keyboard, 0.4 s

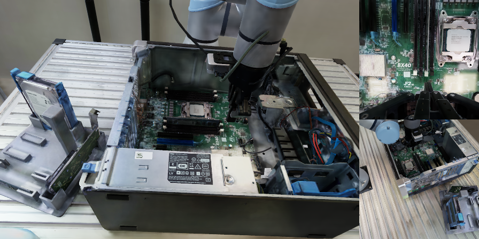R 162 385 387, -1 100 1, 1 -1 100, 0. Camera 448, 6 72 69, 100 -8 0

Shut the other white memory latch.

> a5 f11 x1
